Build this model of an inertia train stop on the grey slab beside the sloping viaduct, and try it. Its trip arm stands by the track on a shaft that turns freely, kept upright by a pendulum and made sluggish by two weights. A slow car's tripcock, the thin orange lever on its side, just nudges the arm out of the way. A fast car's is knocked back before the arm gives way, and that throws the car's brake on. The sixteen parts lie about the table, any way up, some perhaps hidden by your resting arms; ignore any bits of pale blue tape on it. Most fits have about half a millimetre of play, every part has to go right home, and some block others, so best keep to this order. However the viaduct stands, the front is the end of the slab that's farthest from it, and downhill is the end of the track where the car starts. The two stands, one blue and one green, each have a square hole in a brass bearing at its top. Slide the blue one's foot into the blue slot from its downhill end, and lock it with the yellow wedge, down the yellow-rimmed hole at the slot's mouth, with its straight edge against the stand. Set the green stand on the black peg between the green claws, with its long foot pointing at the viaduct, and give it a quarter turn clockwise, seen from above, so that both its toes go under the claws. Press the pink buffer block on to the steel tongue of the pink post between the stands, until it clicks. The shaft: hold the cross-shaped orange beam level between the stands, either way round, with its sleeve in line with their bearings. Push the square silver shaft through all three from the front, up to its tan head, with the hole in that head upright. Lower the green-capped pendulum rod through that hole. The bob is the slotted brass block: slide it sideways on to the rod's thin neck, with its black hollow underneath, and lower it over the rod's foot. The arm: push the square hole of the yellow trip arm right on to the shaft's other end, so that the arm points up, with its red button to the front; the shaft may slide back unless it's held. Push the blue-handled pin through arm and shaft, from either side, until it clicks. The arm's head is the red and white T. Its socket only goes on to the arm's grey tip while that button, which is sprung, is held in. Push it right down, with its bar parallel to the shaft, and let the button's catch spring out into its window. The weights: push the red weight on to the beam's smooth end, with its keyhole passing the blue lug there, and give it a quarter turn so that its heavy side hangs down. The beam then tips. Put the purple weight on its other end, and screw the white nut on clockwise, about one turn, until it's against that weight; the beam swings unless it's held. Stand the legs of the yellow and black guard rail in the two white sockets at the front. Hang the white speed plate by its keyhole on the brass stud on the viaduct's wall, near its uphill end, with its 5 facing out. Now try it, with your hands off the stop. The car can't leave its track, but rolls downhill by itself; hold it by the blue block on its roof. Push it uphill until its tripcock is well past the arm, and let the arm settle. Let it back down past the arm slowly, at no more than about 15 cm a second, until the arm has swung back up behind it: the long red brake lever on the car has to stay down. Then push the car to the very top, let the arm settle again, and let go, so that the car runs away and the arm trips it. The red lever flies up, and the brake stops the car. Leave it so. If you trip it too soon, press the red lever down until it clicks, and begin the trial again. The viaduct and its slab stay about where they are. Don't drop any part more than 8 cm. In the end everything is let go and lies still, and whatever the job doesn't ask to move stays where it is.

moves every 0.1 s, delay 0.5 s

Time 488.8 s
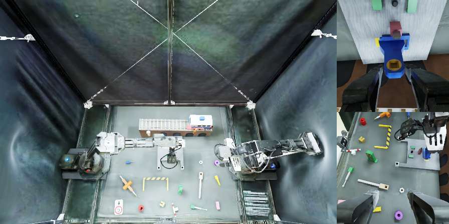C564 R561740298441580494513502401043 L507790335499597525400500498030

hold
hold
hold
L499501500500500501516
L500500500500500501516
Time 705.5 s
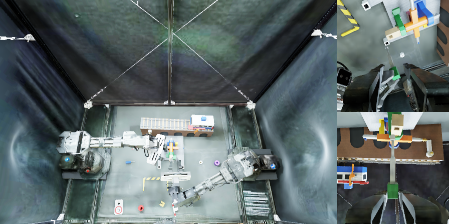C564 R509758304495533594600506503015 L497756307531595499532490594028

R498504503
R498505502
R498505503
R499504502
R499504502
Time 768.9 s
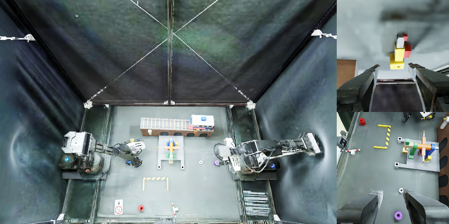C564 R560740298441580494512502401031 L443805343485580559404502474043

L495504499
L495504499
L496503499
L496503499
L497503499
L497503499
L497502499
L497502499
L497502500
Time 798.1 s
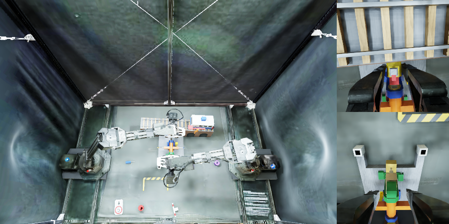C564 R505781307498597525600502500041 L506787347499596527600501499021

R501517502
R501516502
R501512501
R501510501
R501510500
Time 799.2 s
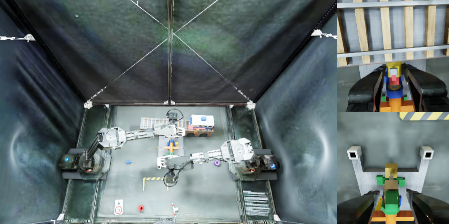C564 R505788308499597525600501500041 L506787347499596527600501499021

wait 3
R500500500500500500468
R500499500500500500468
R500500500500500500481
R499499500500500500489
R499499500500500500489
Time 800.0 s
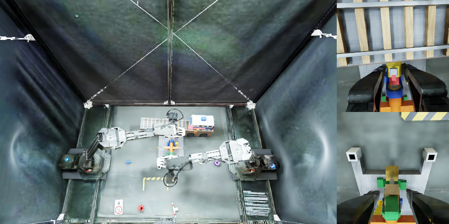C564 R505790308500597525600500500041 L506787347499596527600501499021

R499499500500500501489
hold
hold
hold
hold
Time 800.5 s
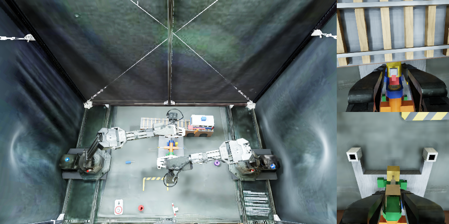C564 R505790308501597526600499500020 L506787347499596527600501499021

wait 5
R499500501
R500499502
R499500502
R499499502
R499499502
R499499502
R499499502
R499499502
R499499502
R500500502
R500500502
R500500502
R499500502
R499500502
R500500503
R499500502
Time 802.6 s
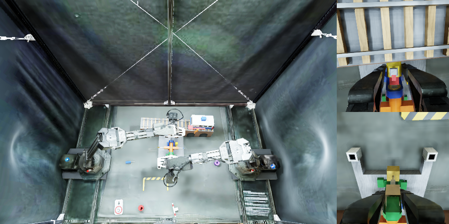C564 R505790308500597526600500499020 L506787347499596527600501499021

R499499502
R499500502 L499502497505498502490
R499500502 L498503496510495504490
R499500502 L499504492511496504490
R500500503 L501507487507499504490
R500500503 L501508488504501503490
R500500502 L500508491502501502490
L500508493
R499499502 L499508494
R499499502 L499508495
R500500502 L498508494
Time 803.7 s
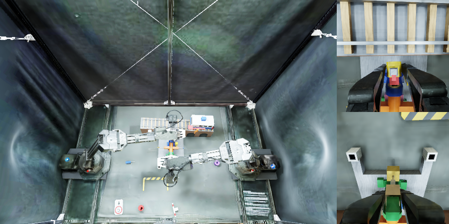C564 R505790308500597526600500499020 L505786346495593536600504505021

R499499502 L498509494
L499508494
R500500503 L498508495
R499499502 L499508494
R499499502 L498508494
R500500502 L499508494
R500500503 L498508494
R499499502 L499508494
R499500502 L498508495
R499500502 L499508494
R500500503 L499507495
R500500503 L499505496
R499500502 L499505497
L499506496
R499499502 L500506496
R499500502 L499506496
L500506496
R499499502 L499506496
R499499502 L500506496
R499499502 L500505496
R499499502 L499506496
L500506496
R499500502 L500506496
R500500503 L500506496
R499499502 L500506496
R499500502 L500506496
R499499502 L500506497
R499499502 L500505496
L500505497
L500505497
L500505497
R499500502 L499505497
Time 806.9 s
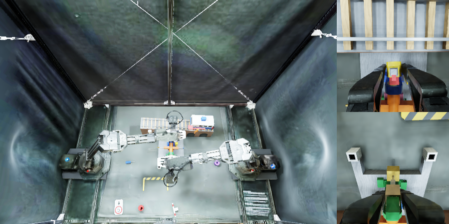C564 R505790308500597525600500499020 L505786346495592538600504505021

L500505497
L499505497
L499504497
L499504497
L500504497
L499504497
L500502502
L500501506
L501500507500500500490
L501502507506500499490
L500503509511500498490
L499505507517501498490
L499506503520503498490
L499503499515503499490
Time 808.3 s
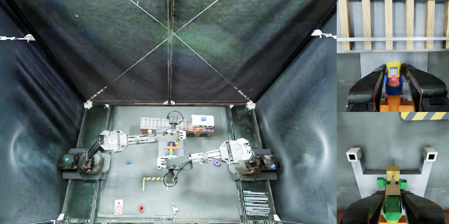C564 R505790308500597525600500499020 L505786346494592538600505504021

L499500496509502499490
L498498500504501499490
L498497503
L498496503
L498495503
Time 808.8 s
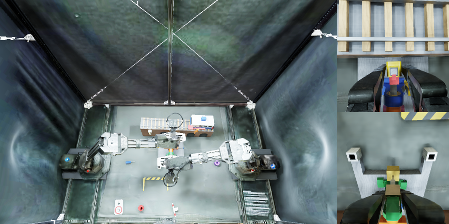C564 R505790308500597525600500499020 L506789348496583555600502504021

L498495503
L498495503
L499495502
L498495502
L498494503
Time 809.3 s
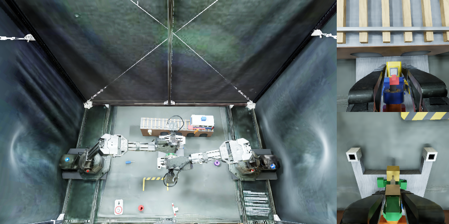C564 R505790308500597525600500499020 L506790347497581559600502502021

L499495502
L499495503
L499495502
L499495503
L499495502
L499493505
L499491508
L499490509
R500500501500500500514 L500491508
R500500501500499499510 L500491508
R500500501500500500506 L499490508
L499490508
R502500496 L500491508
R502500496 L500491508
R502499496506500499500 L499491507
R503499496513500498500 L500491507
R503500494517500498500 L500491508
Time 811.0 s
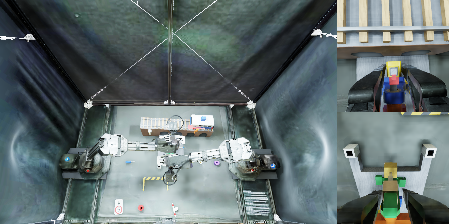C564 R504790310499597525600501500030 L506790347497581559600503501021

R502498491518499498500 L499490508
R501497492518499499500 L499491507
R500496493518499499500 L499491507
R499496494512499500500 L499491507
R500497493506499500500 L499490508
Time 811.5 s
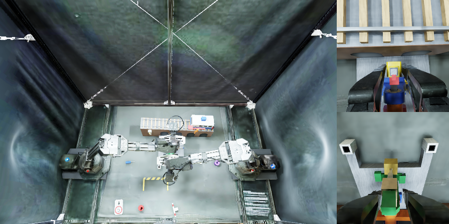C564 R504790312500594534600501499030 L506790347497581559600503501021

R500497494 L500491508
R500498494 L499491508
R500498493 L500491508
R500498493 L500491507
R500497493 L500491508
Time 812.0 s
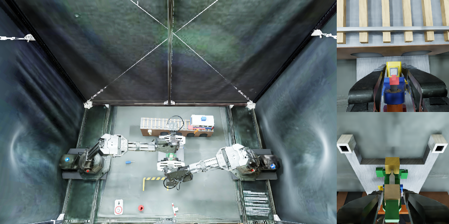C564 R505790311501584554600500499030 L506790347497581559600503501021

R500497493 L499491507
R500497493 L499490508
R500498494 L499490508
R500499496 L499491508
L499491508
L499490508
L499492507
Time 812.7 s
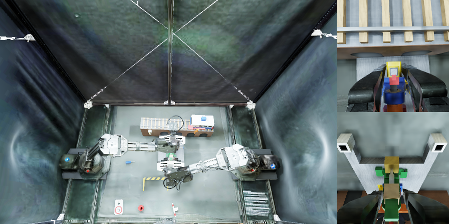C564 R505790310501583555600500499030 L506790347497581559600503501021

L500495504
L500498501
hold
hold
R500500500500500500479
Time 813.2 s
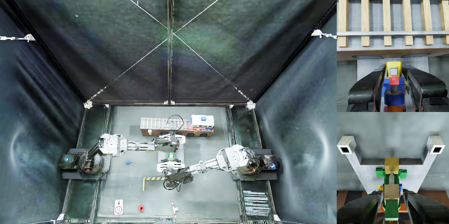C564 R505789309500583555600500500030 L506789348498580560600502502021

R500500500500500500479
R500500500500500500489
R499500501500500500489
R499500501500500500489
hold
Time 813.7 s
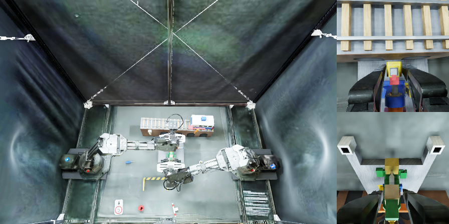C564 R505789309500583555600500500025 L505788348498580560600501502021

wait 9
R500500501 L500499499502499500490
R500501502 L499498499504498500490
R500501502 L500499498504498499490
R500500503 L500501497
R500500503 L500503496
R500500503 L499503497
L499503497
L499504496
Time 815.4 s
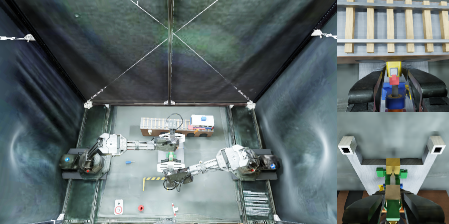C564 R505789309501583555600500499020 L505787349497579562600501504021

L499504497
L499504497
L499504497
L499504497
L499504496
L499504497
L498503499
L499503499
L498503500
L498503500
L499505499
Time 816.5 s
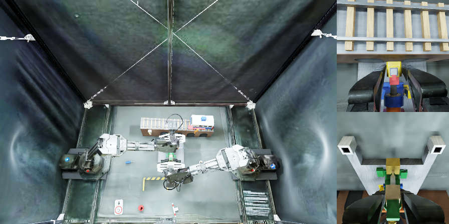C564 R505789309501583555600500499020 L505787349498578563600500504021

L500507499499501499490
L500509498
L499507499
L498503499
L498502499
L498502499
L498502499
hold
L499501500
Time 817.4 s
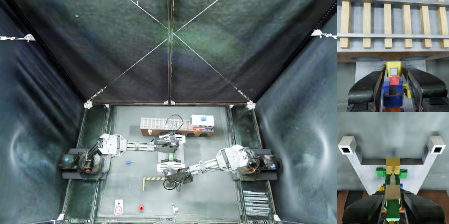C564 R505789309501583555600500499020 L506788348499578562600499503021

L499501500
L499501498499500500490
L498501496
L498502495
L499501493
L499500493
L499501493
L498501493
L499501493
L499501491
L500501490
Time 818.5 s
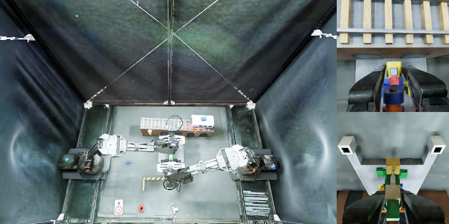C564 R505789309501583555600500499020 L506789347499578562600498503021

L500501491
L500501493
L500501493
L501501493
L501501493
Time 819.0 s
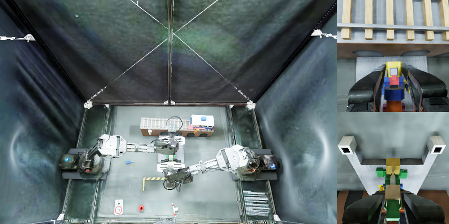C564 R505789309501583555600500499020 L505789346499578562600499504021

L501501493
L501501493
L501501493
L501501493
L501501493
L501501493
L501501494
L501502496
hold
L500502499
L500502499
L500502499
hold
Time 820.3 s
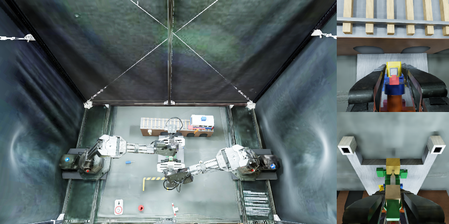C564 R505789309501583555600500499020 L505789344499578562600499504021

L500502499
L500502499
hold
L500502499
hold
L500501499500500499517
L500501499500500499517
L500500500500500500511
L498498506
L497499509
L497498510
L497498510493499500500
L497498510485500500500
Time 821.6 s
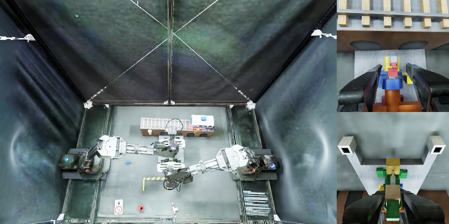C564 R505789309501583555600500499020 L506789342501579561600498502036

L497496513481500499500
L498494517479499498500
L499493516479499498500
L501492514479500498500
L501493512486499498500
L500494512494498498500
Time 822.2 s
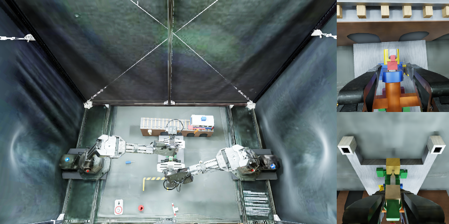C564 R505789309501583555600500499020 L506791339501586552600499499036

L500495511499498499500
L500495511
L500495511
L500495511
L500495511
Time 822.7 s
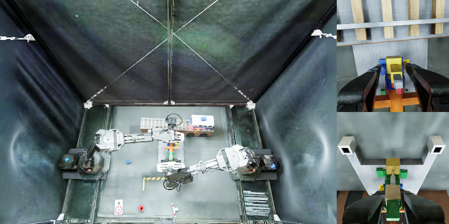C564 R505789309501583555600500499020 L505790341503597526600498498036

L500495511
L500495511
L500495511
L500496511
L499497509
L500498505
L500498502
L500499502
L500499502
hold
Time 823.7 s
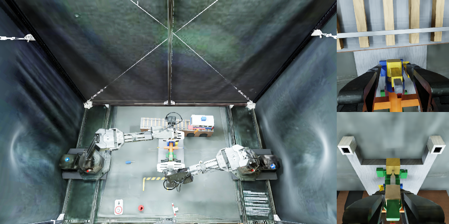C564 R505789309501583555600500499020 L505790343503597526600497499036

L500499502
L500499502
L500499502
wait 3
L500499501500500499473
L500499501500500499473
L500501501500500500485
L499501501500500500489
L499501501500500500489
L499501500500500500489
hold
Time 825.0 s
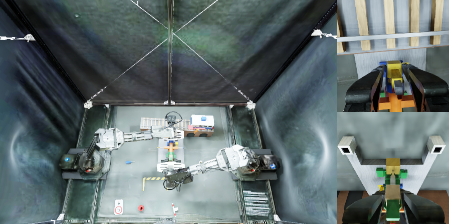C564 R505789309501583555600500499020 L505789343503597526600497499023

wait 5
L499501498
L499501495501499501490
L499501493
L500501491502499502490
L500501490503500502490
L500501488502500502490
L501501488
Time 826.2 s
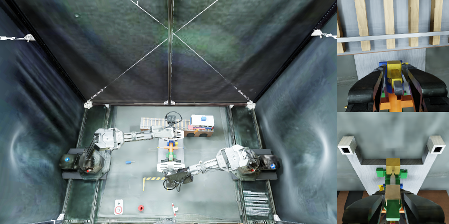C564 R505789309501583555600500499020 L505789344504597526600496499021

L502501488
L502501488
L502501488
L502501488
L502501488
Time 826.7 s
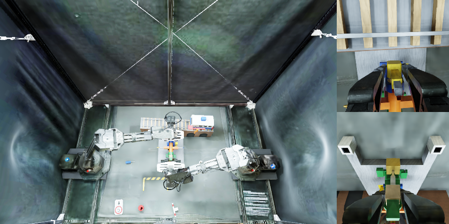C564 R505789309500583555600500499020 L505789343502596528600497502021

L502502488
L502502488
L502502488
L502502488
L502502489
L502501490
L502501495
L502502497
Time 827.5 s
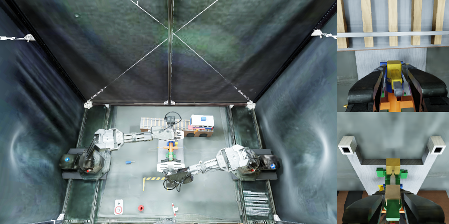C564 R505789309500583555600500500020 L505789343502596529600497503021

L502502497
L502501497
L501501497
L502501497
L502501497
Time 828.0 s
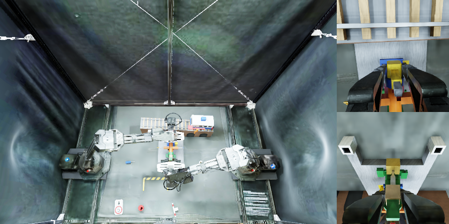C564 R505789309500583555600500500020 L505789341502596529600498501021

L501501497
L502501497
L502502497
L502501497
L502502494497501501490
L501502492494501502490
L502502492495501501490
L502502492496501500490
L502502492497501500490
L502502492
L502502492
L502502492
L502502492
L502502492
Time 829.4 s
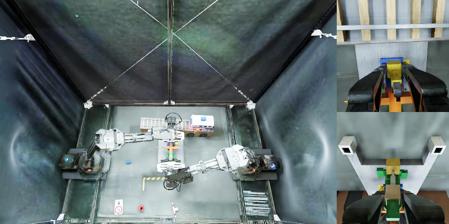C564 R505789309500583555600500500020 L505789341501597526600499502021

L502502492
L502502492
L502502493
L502502493
L501502492
L502501492
L502502492
L501501495499501500514
L501500498
L500500501
R500501498 L498499509500501500492
R500501498 L498499514501499500504
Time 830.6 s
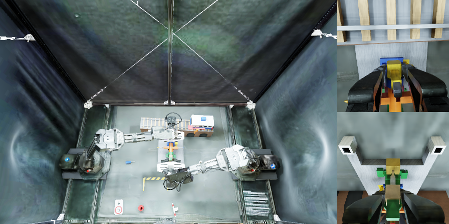C564 R505789309500583555600500500020 L505789341501597525600499502021

R500501498 L498499515501498500506
R500501498 L498499515501498500505
R500500498 L498499515
R500501498 L498499515
R499500498 L499499515
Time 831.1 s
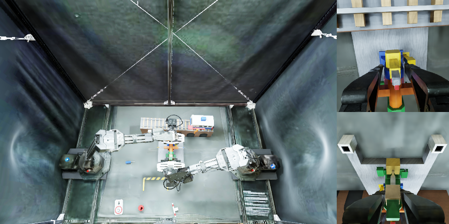C564 R505789310501583555600500499020 L505789338500597523600500498031

R500501498 L498500515
R500500498 L499500515
R500501498 L498500515
R500500498 L498500515
L498500515
R500501498 L498500515
R500501498 L498500515
R500501498 L499500514
R500501498 L499500510
R500501498 L500501506
L499501506
R500501498 L499501506
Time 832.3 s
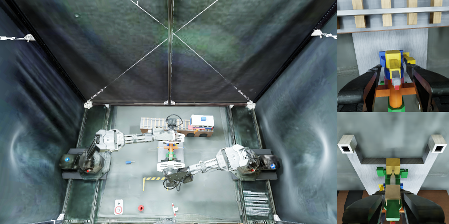C564 R505789310501583555600500499020 L505789338500597523600500499036

R500500498 L499501506
R500501498 L499501506
R500500498 L499501505
R500501498 L499501504
R500501498 L499501503
R500501498 L500501502
L500502502
R500500498 L500502502
L500502502
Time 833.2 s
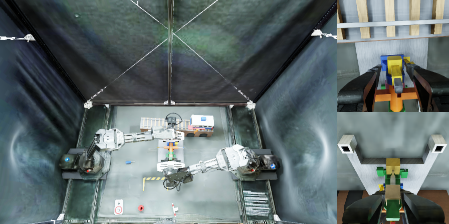C564 R505789310501583555600500499020 L505788340500597523600500500036

R500500498 L500502502
R500501498 L500502502
R500501498 L500502502
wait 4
L500490498
L499482496
L499474493
L500468491
L501463489
L501462487
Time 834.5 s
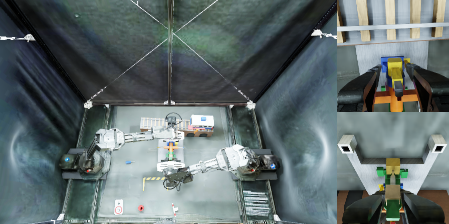C564 R505789310501583555600500499020 L505788341500597524600500500036

L501472488
L501483490
L501490492
L501491493
L501493494
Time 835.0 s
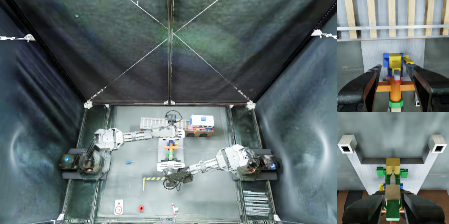C564 R505789310501583555600500499020 L504780341498597524600501502036

L500495495
L501495496
L501495496
L501495496
L500496496
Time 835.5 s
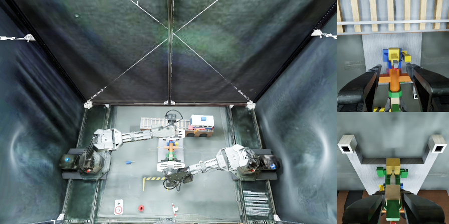C564 R505789310501583555600500499020 L504776339499597524600501501036

L500496495
L500496496
L500496496
L500496496
L500496496
L500496496
L500497496
L500499497
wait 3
R500500499500500500516
R500500500500500500516
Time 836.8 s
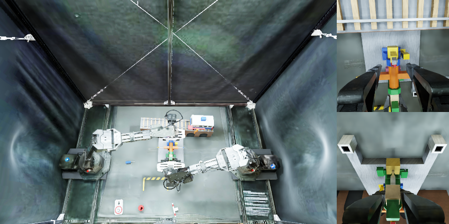C564 R505789310501583555600500499020 L505774338500597524600500501036

R500500500500500500512
hold
hold
hold
hold
R501489493 L495487493500504500500
